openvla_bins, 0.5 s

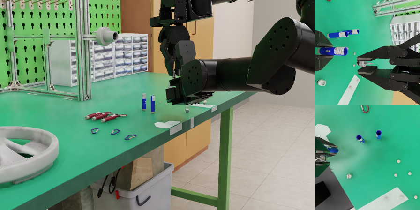R 53 -105 1198, 1 98 20, 90 -10 43, 12. L 43 -23 1191, -31 15 94, 94 -7 32, 13. Camera 297, 0 -98 -22

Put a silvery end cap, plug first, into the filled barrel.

121 133 119 127 148 133 0 128 128 128 128 128 128 0
